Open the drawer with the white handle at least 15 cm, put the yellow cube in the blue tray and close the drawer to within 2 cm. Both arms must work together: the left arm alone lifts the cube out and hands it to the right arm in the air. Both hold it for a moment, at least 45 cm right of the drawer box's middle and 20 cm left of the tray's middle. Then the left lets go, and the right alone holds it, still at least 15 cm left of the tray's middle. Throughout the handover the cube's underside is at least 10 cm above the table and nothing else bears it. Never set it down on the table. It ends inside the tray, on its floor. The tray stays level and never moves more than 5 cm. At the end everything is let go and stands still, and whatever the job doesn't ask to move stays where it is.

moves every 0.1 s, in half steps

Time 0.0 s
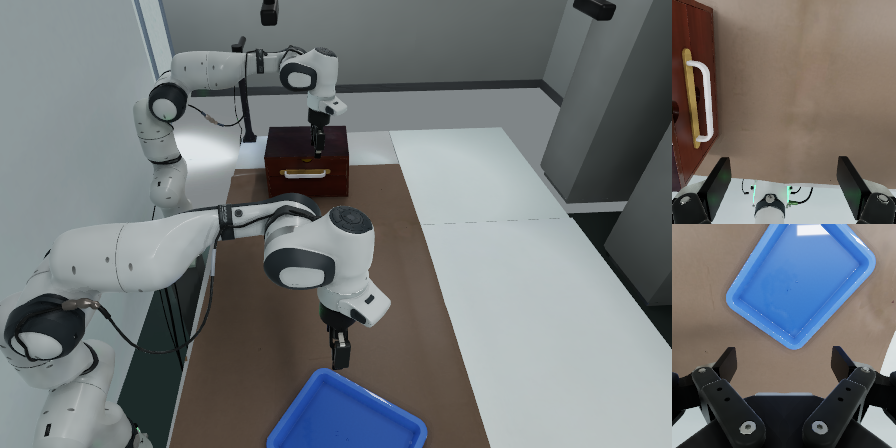C540 R499695379492600498514499401088e386639368 L479698581488599497517499402087e369640571

L496512506508502501472
L493524512516502501472
L482558531542506501473
L473586544562510500487
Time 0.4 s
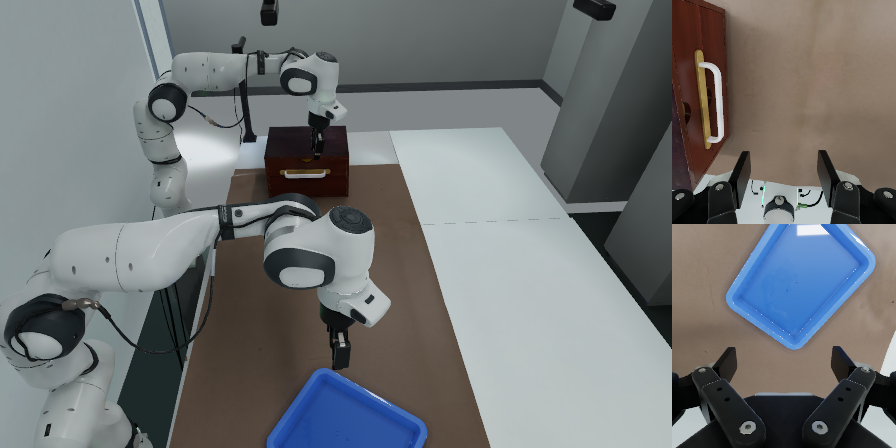C540 R499695379492600498514499401088e386639368 L478702585486599507515509402059e368640571

L460612549580512500500
L448622550588514498500
L440626556590516496500
L436626560592518496500
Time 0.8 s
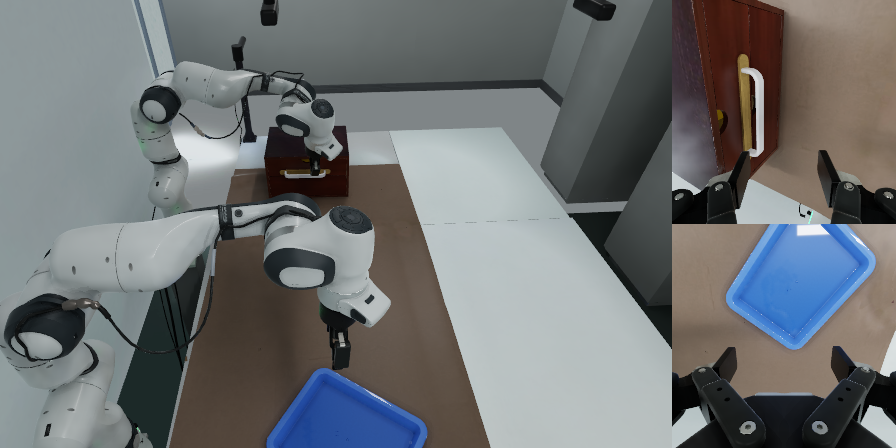C540 R499695379492600498514499401088e386639368 L474721593486585551508552415059e367640568

L439622572590518496500
L444618578590518496500
L465592576581518496500
L483572571572516497500
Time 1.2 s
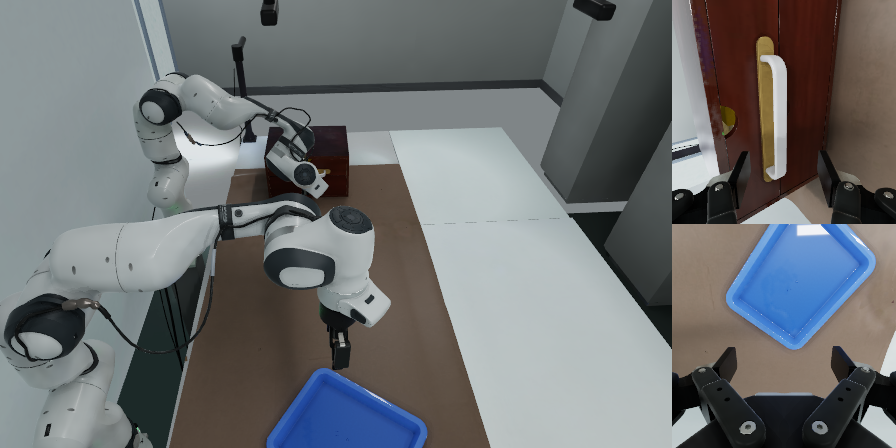C540 R499695379492600498514499401088e386639368 L466738605492554584502584446059e369640566

L496544562554512498500
L502524554540508497500
L505512548524504496500
L503504548514502495500
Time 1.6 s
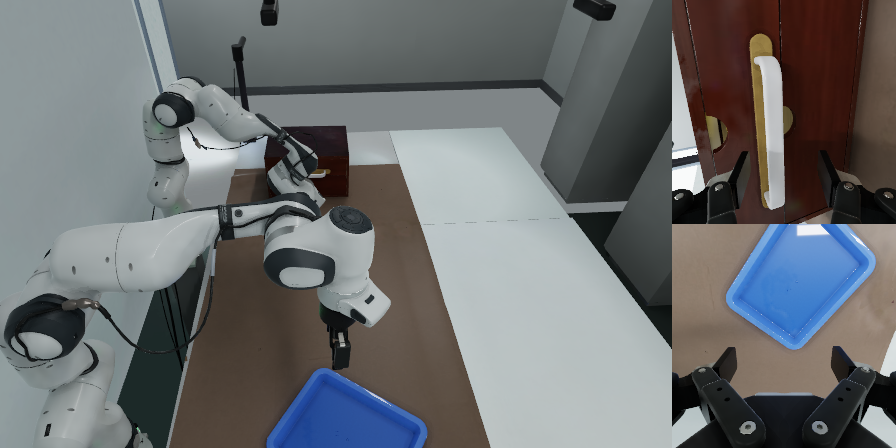C540 R499695379492600498514499401088e386639368 L465745612495537593500593463059e377643567

L501500546508500497500
L499500544506502496500
L502502530504502496500
L503504520502504496500
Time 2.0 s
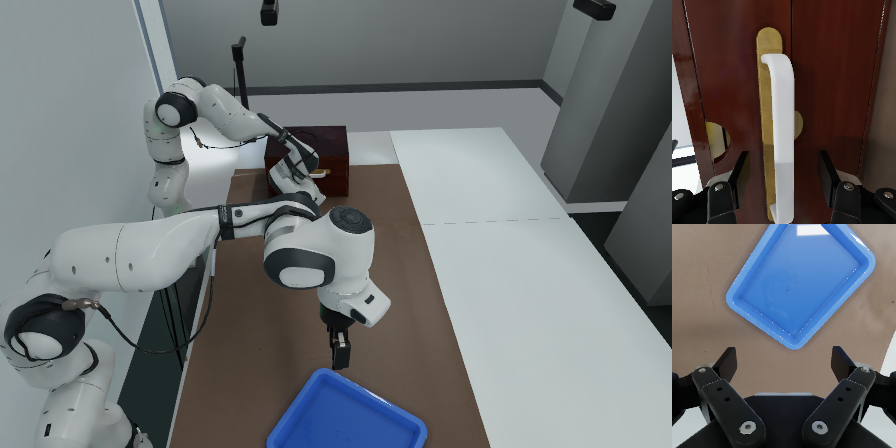C540 R499695379492600498514499401088e386639368 L465744617494535594500594465059e378643567

L503504510502504496500
L505504508502504496500
L506502506502504496500
L506502506502504496500
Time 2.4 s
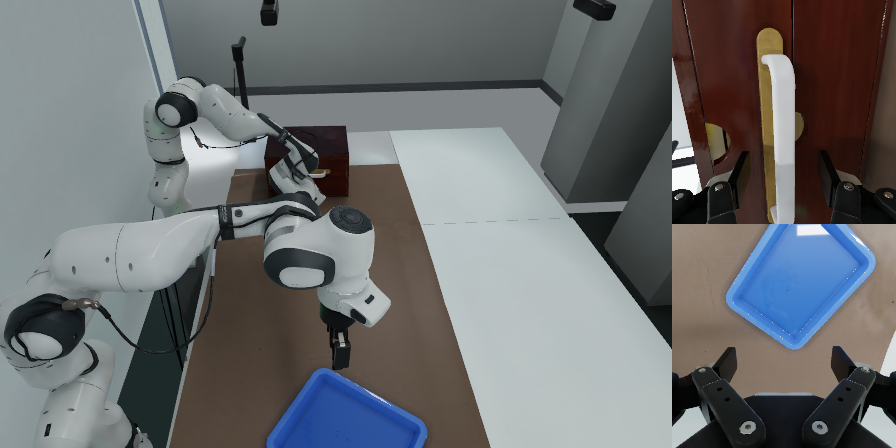C540 R499695379492600498514499401088e386639368 L465744618495535594500594465059e378643568

L504504506
L500504506
hold
hold
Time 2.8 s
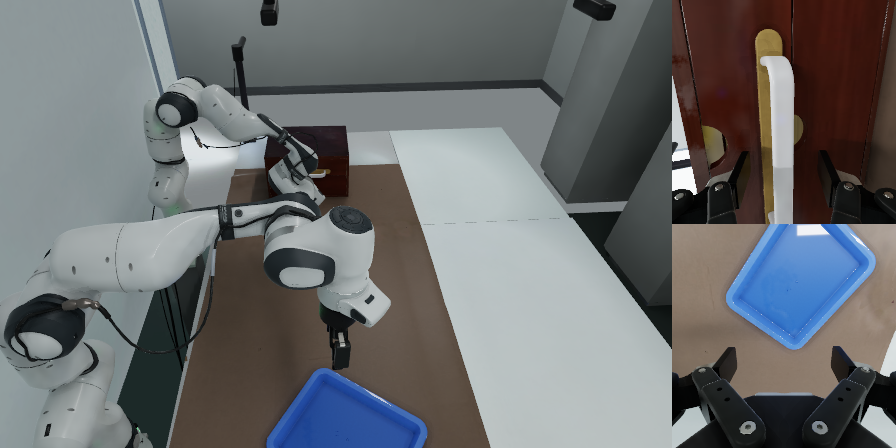C540 R499695379492600498514499401088e386639368 L465745619496534594501594466059e378643568

hold
hold
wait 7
L500498500500500500460
L500498500500500500460
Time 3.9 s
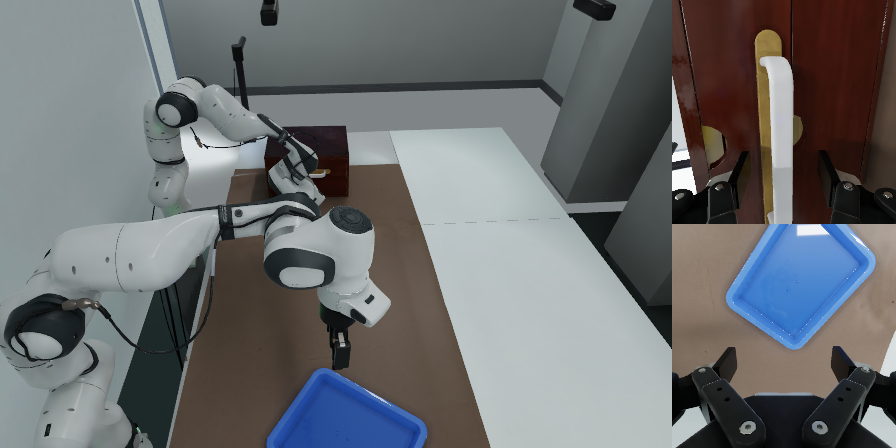C540 R499695379492600498514499401088e386639368 L465745619496534594501594466052e378643568

L500498500500500500460
L500498500500500500460
L500498500500500500470
L500498500500500500481
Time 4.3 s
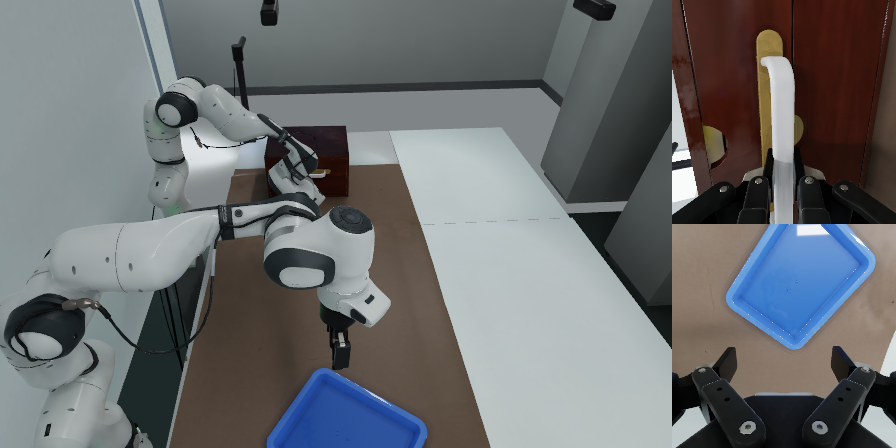C540 R499695379492600498514499401088e386639368 L465745619496534594501594466017e378643568

L500498500500500500483
L500498500500500500483
L500498500500500500483
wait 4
L501500488
L502500476
L502500442
L502502410
L503502374
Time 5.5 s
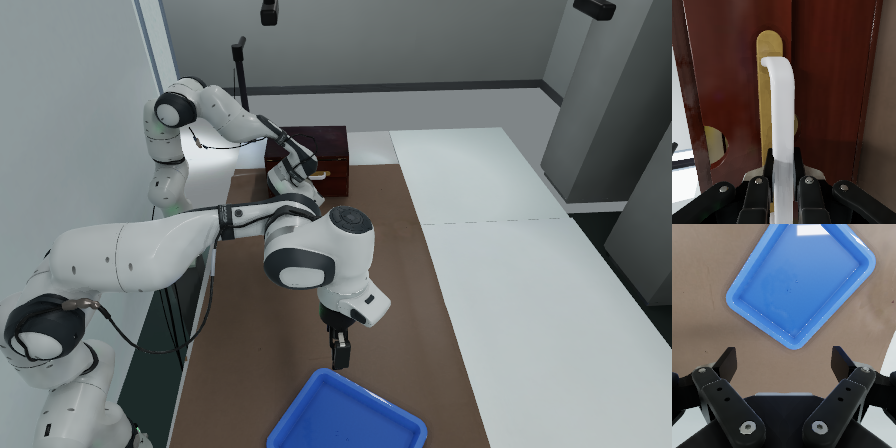C540 R499695379492600498514499401088e386639368 L465745613498535594501594465017e378643567

L504504354
L505504346
L505504346502494502490
L504502352504494502490
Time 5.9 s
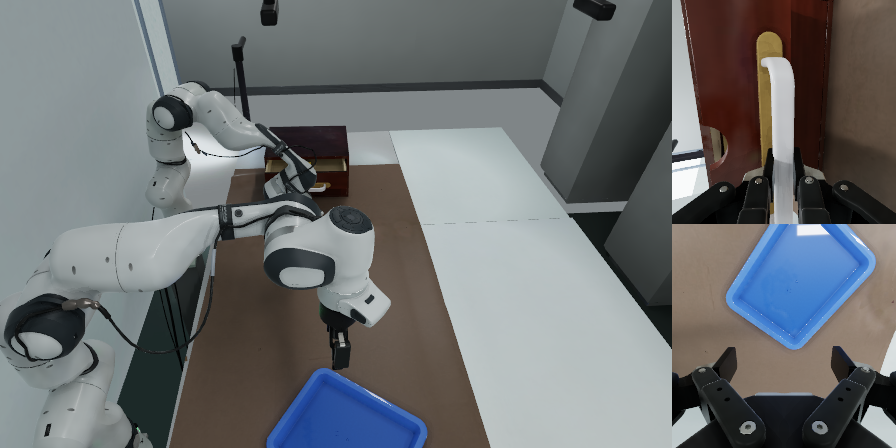C540 R499695379492600498514499401088e386639368 L466746595499535594501594465017e380644563

L504502358504492502490
L503502374504492502490
L502502390504492502490
L502500418504492502490
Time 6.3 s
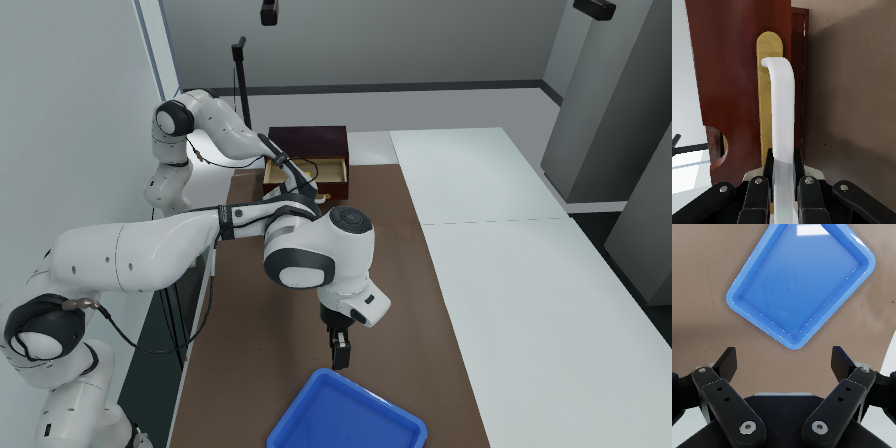C540 R499695379492600498514499401088e386639368 L467747576499535594501594465017e386648558

L500500440504494502490
L501498460502494502490
L500498474502494502490
L499498480502494502490
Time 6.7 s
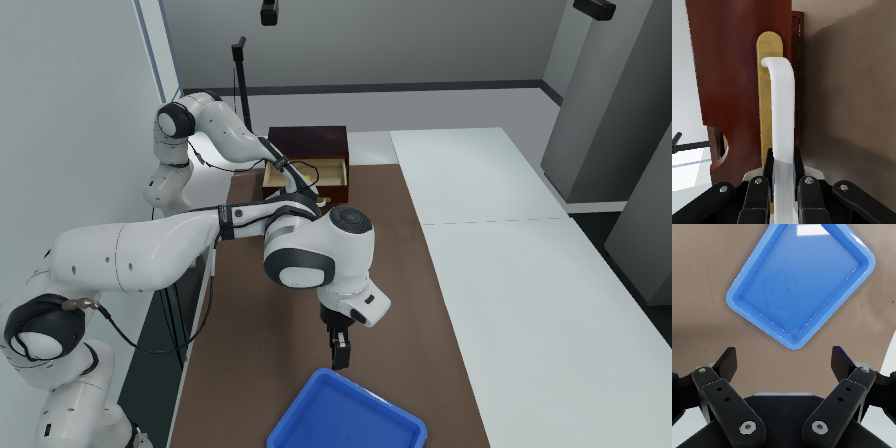C540 R499695379492600498514499401088e386639368 L467747572499535594501594465017e387649556

L499498480502494502490
L499498480502494502490
L499498482502494502490
L499498488
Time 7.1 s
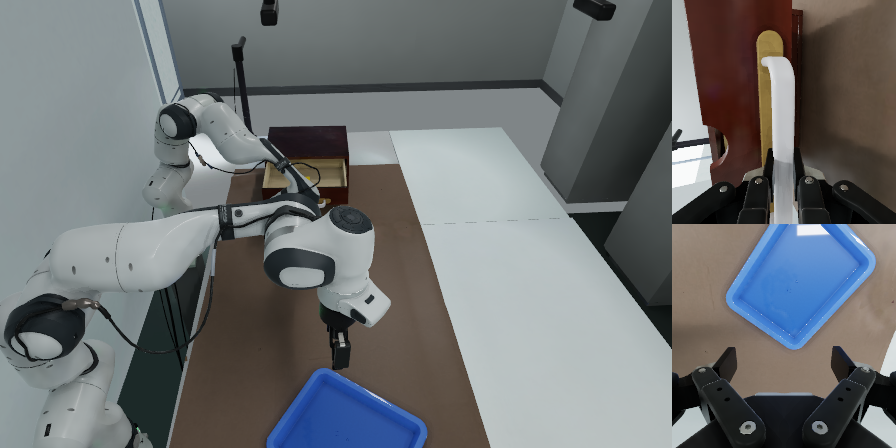C540 R499695379492600498514499401088e386639368 L467747570497535594501594465017e389650556

L500498496
hold
L500498506
L500498506
